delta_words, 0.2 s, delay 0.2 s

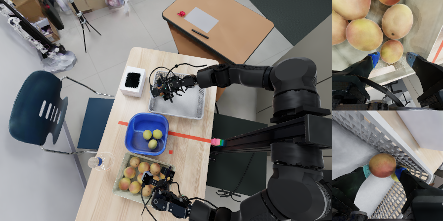R -29 817 377, -36 91 22, -38 -36 85, 52. L -6 803 -88, 6 96 27, 38 -27 89, 61. Camera 850, 0 95 30, 100 0 0

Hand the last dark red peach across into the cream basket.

R right 4 up 31 near 23 tipnear 7 cw 1 tipleft 1 close 33 L left 1 up 31 away 3 tipaway 4 cw 5 tipleft 6 open 1
